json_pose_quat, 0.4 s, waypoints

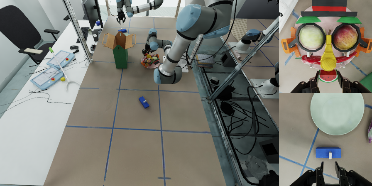R 690 -686 112, 2 -5 -100, 93 36 0, 37. L 335 -62 84, 15 -19 -97, 77 64 0, 56. Camera 388 1115 996, 1 -56 -83, -100 -3 1
{"right": {"position": [0.690, -0.686, 0.112], "rotation": [0.019, 0.565, 0.825, -0.015], "gripper": 0.037}, "left": {"position": [0.335, -0.062, 0.084], "rotation": [0.110, 0.424, 0.898, -0.051], "gripper": 0.056}}

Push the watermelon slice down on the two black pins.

{"right": {"position": [0.689, -0.686, 0.112]}, "left": {"position": [0.334, -0.062, 0.078], "rotation": [0.112, 0.424, 0.897, -0.051], "gripper": 0.016}}
